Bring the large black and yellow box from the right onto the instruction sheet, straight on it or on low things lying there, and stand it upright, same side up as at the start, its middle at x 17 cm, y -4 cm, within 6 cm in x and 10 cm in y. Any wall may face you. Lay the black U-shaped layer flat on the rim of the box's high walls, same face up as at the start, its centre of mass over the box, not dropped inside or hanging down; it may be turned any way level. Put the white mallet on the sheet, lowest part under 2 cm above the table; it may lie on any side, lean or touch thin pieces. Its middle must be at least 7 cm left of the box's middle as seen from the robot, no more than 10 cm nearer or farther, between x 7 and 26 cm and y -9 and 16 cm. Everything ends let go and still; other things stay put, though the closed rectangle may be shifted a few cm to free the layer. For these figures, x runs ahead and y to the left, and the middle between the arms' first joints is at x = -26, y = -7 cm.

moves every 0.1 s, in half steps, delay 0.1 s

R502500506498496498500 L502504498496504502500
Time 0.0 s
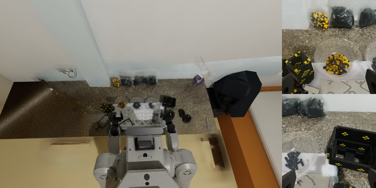C564 R567823365495539592600500506089e569809207 L444818360494534594600499506089e459809201

R506504510496492496500 L504510496494508504500
R511502525490482492495 L508518494486514507495
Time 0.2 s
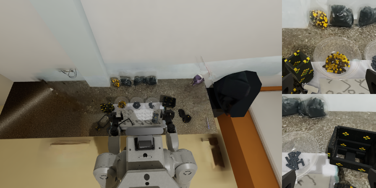C564 R566823366492539592600500509089e571810208 L445819359496536593600500504089e457809201

R520502535487474487495 L510522492479520511495
R528498543487470483493 L512522493479526513493
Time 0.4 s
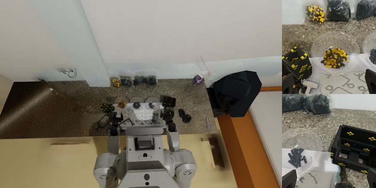C564 R567824368485545588598497518084e578811213 L446822358501544590600503498085e452809201

R528496545489468483500 L514520495479526513495
R524498543487468483494 L512524493477526515493
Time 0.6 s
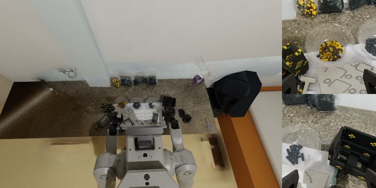C564 R568823372477549584595494529080e588811219 L447824357507551586599506488080e445809202

R526500545485468483500 L514522493479526515495
R528498547485466483493e628472594 L512522493479526515493
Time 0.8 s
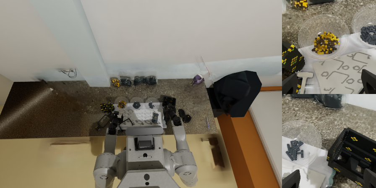C564 R571823376472555579592491539077e599810227 L450826356513557581597509478076e436809205

R526498549485466481495e628460600 L508526492477526515495
R526500549483464481493e625450606 L508524494477528515493e400484546
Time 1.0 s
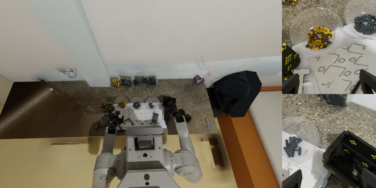C564 R571823380466559573587489549072e609808234 L452828355518564574594510468072e428808208

R530500551481462481495e623440614 L506526494477526515495
R538496556483462479493e619430620 L504526494477526515492
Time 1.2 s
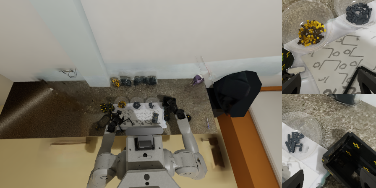C564 R572824383460564566580489559067e618804242 L453831354522571567590512458067e419806212

R539494558483460479500e611422623 L506526494479526515495
R541494560483460479494e598418627 L504526496479526515493
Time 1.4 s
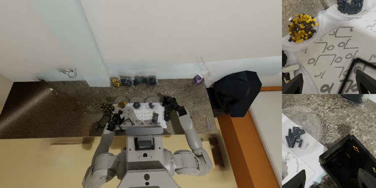C564 R573825386456570557572489568062e626799251 L456834353525577559585511449062e411804217

R543490562483460477500e584416628 L502524496477526515495e267364650
R545488564483460477493e568416627 L502530490473528519493e259336683
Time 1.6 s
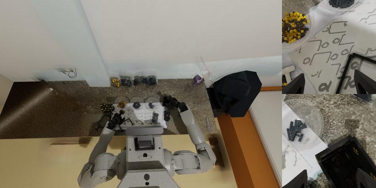C564 R574825390454574548564490576059e632794260 L457835353528579555582511443058e402801223

R545490564483458477495e554418629 L499536486467534525495e266314714
R545490566481456477493e540420632 L489544481459538528493e279296740
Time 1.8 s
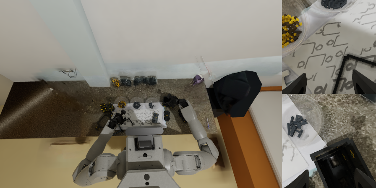C564 R575825393452578541555491583054e635789268 L462836352531580551578509438054e393797230

R549490568479454477500e528422637 L473554477454542534495e298278759
R549490568479454477493e516428635 L461564472450544540493e320270770
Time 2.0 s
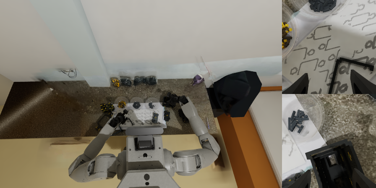C564 R575825396452581533547492588049e637786275 L466836353534582547574508433049e387793238

R547488560483462479500e509438615 L445564469452536538495e341280743
R549488560483462479500e499442614 L436576465448540544500e356272754
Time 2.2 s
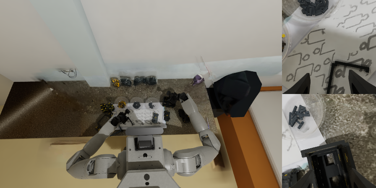C564 R576826398452584526539494592044e638783282 L471836353536583542569507428045e383790245

R546488554485468481500e496452594 L417572466450534542500e369278730
R540498548489474483500e490464580 L405584468452530544500e384292713
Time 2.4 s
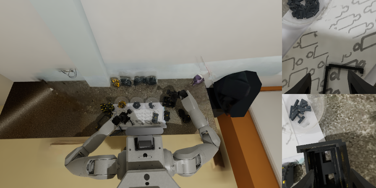C564 R578826401454587518531497595044e637780288 L474837352537585538565505424045e380787252

R534508540493480488500e487476561 L395594469454526544500e399304698
R523504529496490494500e490486536 L387588473458522542500e406312676
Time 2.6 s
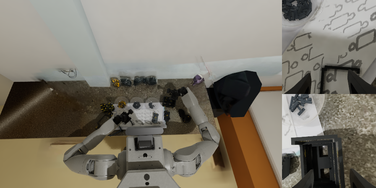C564 R582827404457589511523499597044e637777294 L476839351537587533561504421045e378783258

R511496517 L381580477462516540500e415322658
R500508504500498498500 L379582480466514539500e425334645
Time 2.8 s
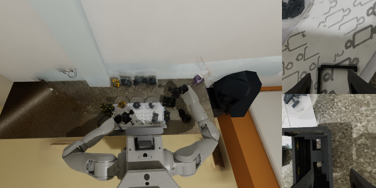C564 R584825407458590512523498597044e636776296 L476841350536589529558503419045e376780263

R502520502498496498500 L379582484468512537500e436348631
R502518502 L382576489472508535500e445360618
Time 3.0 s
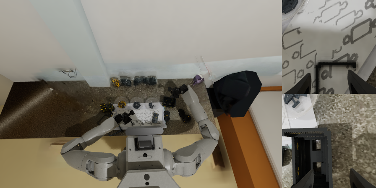C564 R583828406458590510521499598044e636776297 L475844349534591524556501417045e374776268

R506512504498498498500 L386572493477506531500e451374602
R506512504 L392566497481502527500e460386590
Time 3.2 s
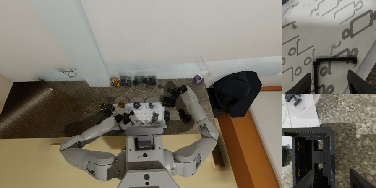C564 R583829406458590509520500598044e635777297 L474846347532592521554500416045e372772272

R506512506 L400560501485500523500e466400577
R504518502 L410554506487498519500e473414567
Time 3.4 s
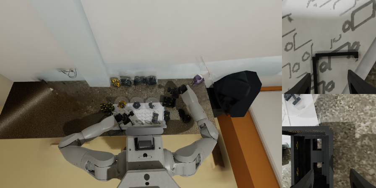C564 R583829407458590509520500598044e635777298 L471849346529594517553499415045e371768276

R502520498 L421548510491498518500e479430555
R502514498 L435534515495498514500e484446541
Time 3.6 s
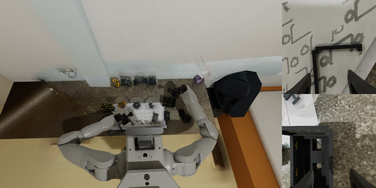C564 R583831407458590508520500598044e634777298 L468853346526595514552498415045e370764279

R504508500 L451520516498496510500e489460528
R506504502 L467506519502496506500e493476516
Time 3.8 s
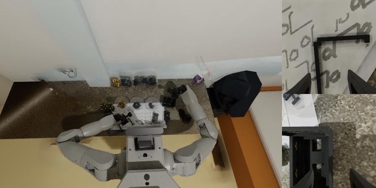C564 R583831407458590508520500598044e634777298 L463856345523597512553498415045e369761282

R506504502 L485496517
R504504500 L494496510
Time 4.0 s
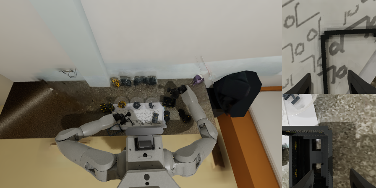C564 R584831407458591509520500598044e634777298 L462855348522596514553500415045e368760283

L494502502
L494504502
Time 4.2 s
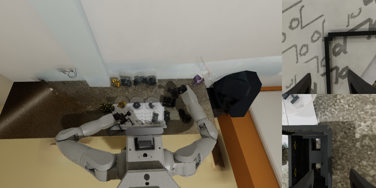C564 R584831407458591509520500598044e634777298 L462855348522596514553500416045e368759283

L496502500
L496502500
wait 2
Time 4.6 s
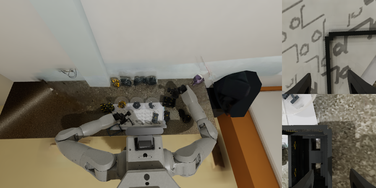C564 R584831407458591509520500598044e634777298 L462855348522596514554500416045e368759283

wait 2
R500506498 L498504498
R498512498 L496508498
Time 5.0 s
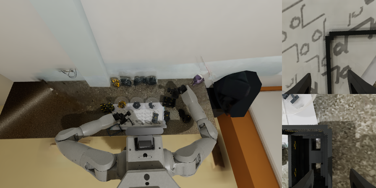C564 R584832407458591509520500598044e634777298 L462855348522596514554500416045e368759283

R500514498 L494508498
R500514498 L494510496
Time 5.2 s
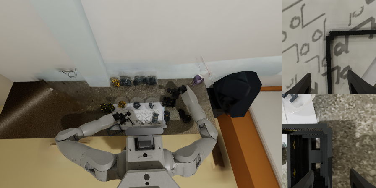C564 R584833407459591509520500598044e634778298 L461856348522596515554501416045e368759283

R496514498 L496510496498502500500e500492506
R496512500 L498510494e500492508
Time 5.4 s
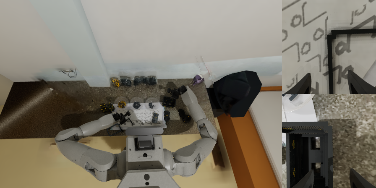C564 R584834407459591509520500598044e634778297 L460858347522597514553500415045e368759283

R496514498500500502492 L498506502500502500491
R496514500500500502492 L501498512502500498491
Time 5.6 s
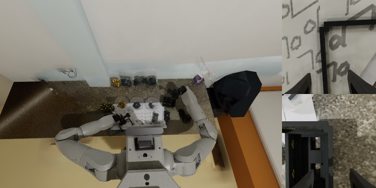C564 R584836407459591509520499598041e633779297 L460859346522597513553500415041e368759283

R498512498 L500502506
R496512500 L502506500
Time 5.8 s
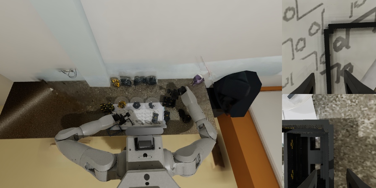C564 R584837407458591509520500598036e633779297 L459859347522597513553500415036e368758283

R496512500 L502508500
R496512500 L502508500
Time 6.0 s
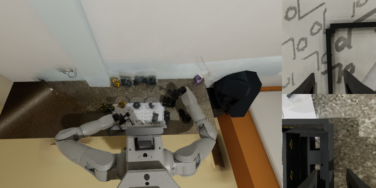C564 R584838407458590509520500598036e633779297 L459860347522597514554500416036e368758283

R496512500 L502510500
R496514500 L504512498
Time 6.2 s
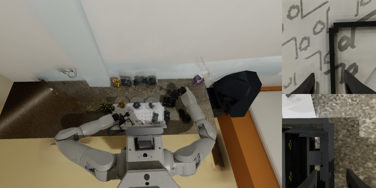C564 R584840407458590509520500598036e632780297 L458860348521597514554501416036e368758283

R496512500 L506512496
R496514498 L508510494
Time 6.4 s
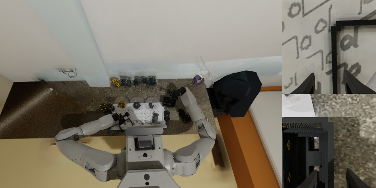C564 R584841407458590509520500598036e632780297 L458861348521597514554501416036e368759283

R496514500 L510510494
R498512500 L508510496
